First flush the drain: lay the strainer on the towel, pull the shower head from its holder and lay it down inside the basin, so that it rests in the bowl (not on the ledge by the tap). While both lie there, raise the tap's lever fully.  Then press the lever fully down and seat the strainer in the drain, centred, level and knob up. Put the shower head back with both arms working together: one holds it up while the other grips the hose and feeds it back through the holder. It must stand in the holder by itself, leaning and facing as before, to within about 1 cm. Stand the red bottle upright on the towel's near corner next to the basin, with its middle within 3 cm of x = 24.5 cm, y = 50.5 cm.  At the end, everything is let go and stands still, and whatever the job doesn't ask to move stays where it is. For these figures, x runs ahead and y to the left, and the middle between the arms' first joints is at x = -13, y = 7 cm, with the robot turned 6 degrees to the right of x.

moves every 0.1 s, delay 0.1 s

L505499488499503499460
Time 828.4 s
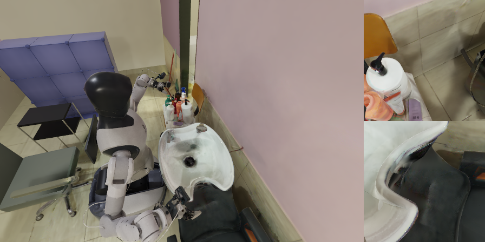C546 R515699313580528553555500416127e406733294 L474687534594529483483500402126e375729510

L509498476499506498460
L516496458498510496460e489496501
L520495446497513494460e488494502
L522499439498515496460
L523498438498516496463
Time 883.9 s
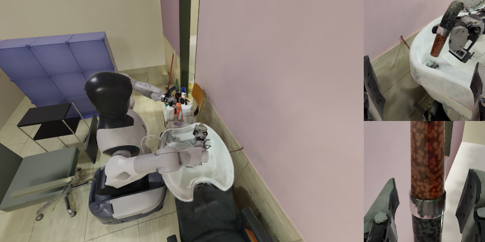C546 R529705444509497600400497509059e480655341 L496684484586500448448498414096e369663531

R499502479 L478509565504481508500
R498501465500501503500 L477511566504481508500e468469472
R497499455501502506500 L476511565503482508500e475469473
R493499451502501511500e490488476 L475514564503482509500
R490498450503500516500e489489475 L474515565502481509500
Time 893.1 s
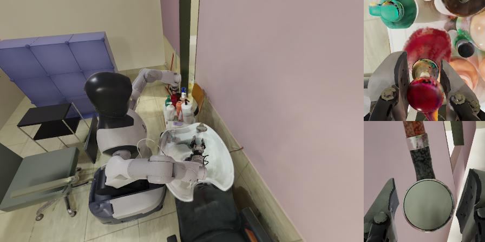C546 R523705417509497600404475508059e474649328 L473730594487591540598506517027e430641516

L499438503
L498438499
L499439493501501499490
L496451475501506499490
L493462459501510500490e479456462
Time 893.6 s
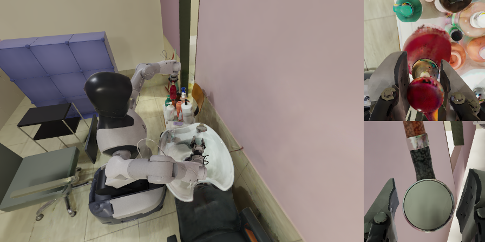C546 R523705417509497600404475508059e474649328 L472702590489590542599506514027e426627506

L490481443499513500490e474456456
L487492440500513501490
L485500436499514501490
L489501434499515500490
L490507436500514500490
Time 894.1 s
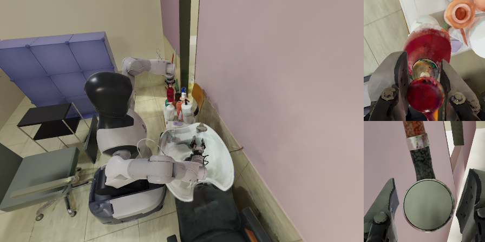C546 R523705417509497600404475508059e474649328 L467697561499590543599506490027e413610488

L490514439500514500490e473486468
L491532451499512500490e486493483
L492546464500509501490
L494557479499506501490
L496561488499504501490
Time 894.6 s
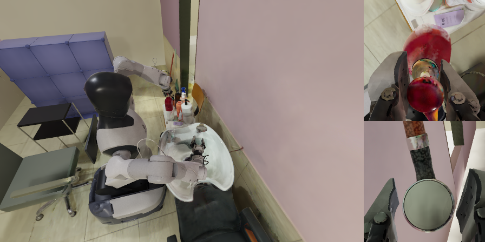C546 R523705417509497600404475508059e474649328 L464713540508590543596505472027e407607483

L496562495499503502490
L496563495499503502490e530521535
L496563496e530526538
L496563494498502501490
L496561495498502502490
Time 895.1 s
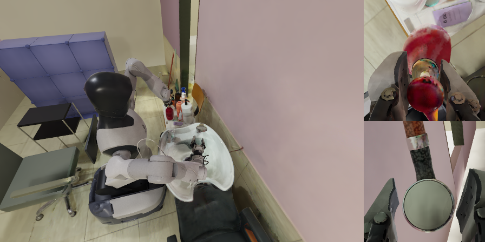C546 R523705417509497600404475508059e474649328 L464743539510590543595505468027e421617496

L496559497499502502490
L497546497
L497533497
L499521499e508517512
L500516499e504514511
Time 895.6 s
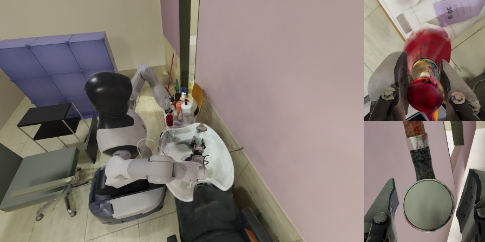C546 R523705417509497600404475508059e474649328 L463763539509590542594506466027e433630505

L499509499
L500504499
hold
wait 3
L499500500500500500530
L499500500500500500530
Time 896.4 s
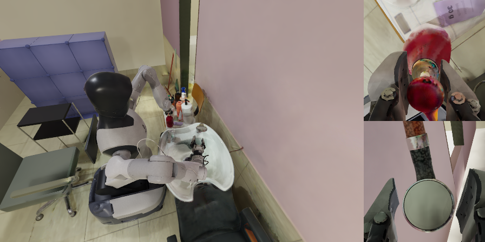C546 R523705417509497600404475508059e474649328 L463765538509590542594506466030e433632507

L499500499500500500526
L499501499500500500507
hold
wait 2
L498492495
L498483491
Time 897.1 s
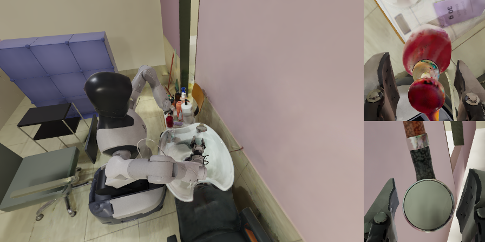C546 R523705417509497600404475508059e474649328 L463764538509590542594506466056e432630506

L498473488
L497468486
L496461483
L496456481
L498464485e470476486
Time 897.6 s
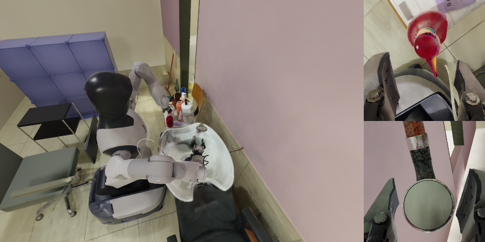C546 R523705417509497600404475508059e474649328 L461748530509590542594507466056e424620500

L499474490e477485492
L500488494
L501495497
hold
hold
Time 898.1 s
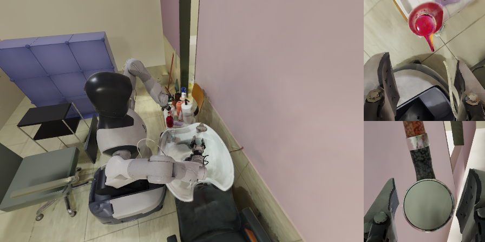C546 R523705417509497600404475508059e474649328 L460741527509590542594506466056e417615497

hold
hold
hold
hold
hold
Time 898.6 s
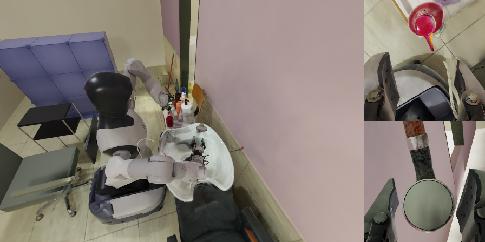C546 R523705417509497600404475508059e474649328 L460741527509590542594506466056e417615497

hold
hold
hold
hold
hold
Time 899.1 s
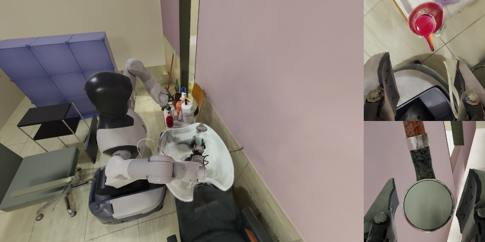C546 R523705417509497600404475508059e474649328 L460741527509590542594506466056e417615497

hold
hold
hold
hold
hold
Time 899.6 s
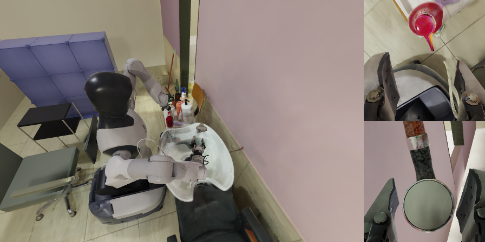C546 R523705417509497600404475508059e474649328 L460741527509590542594506466056e417615497

done
